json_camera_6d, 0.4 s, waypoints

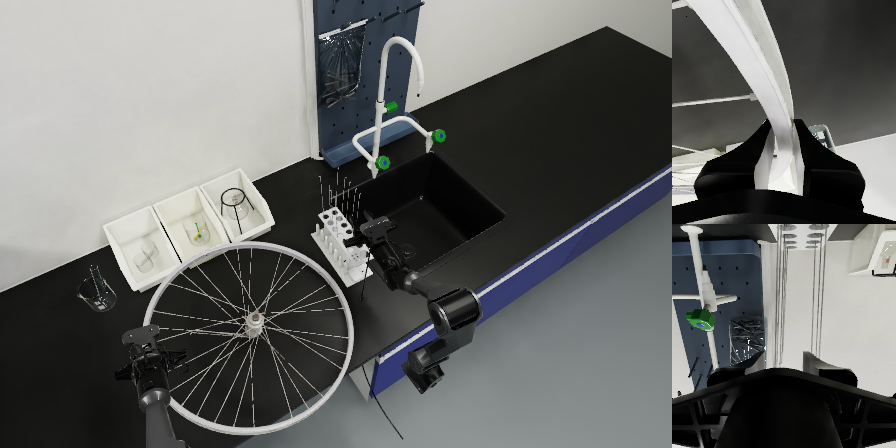R 69 -20 1295, -42 -72 54, -91 34 -26, 41. L -476 349 1126, -40 12 91, -88 23 -42, 14. Camera 1235, 0 -62 -79
{"right": {"position": [0.069, -0.020, 1.295], "rotation": [-0.005, 0.603, 0.798, -0.905, 0.336, -0.259], "gripper": 0.041}, "left": {"position": [-0.476, 0.349, 1.126], "rotation": [0.258, 0.966, -0.015, -0.880, 0.229, -0.415], "gripper": 0.014}}

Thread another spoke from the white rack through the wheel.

{"right": {"position": [0.061, -0.028, 1.314], "rotation": [0.012, 0.617, 0.787, -0.901, 0.348, -0.259], "gripper": 0.042}, "left": {"position": [-0.476, 0.348, 1.126], "rotation": [0.267, 0.964, -0.007, -0.879, 0.241, -0.412], "gripper": 0.009}}
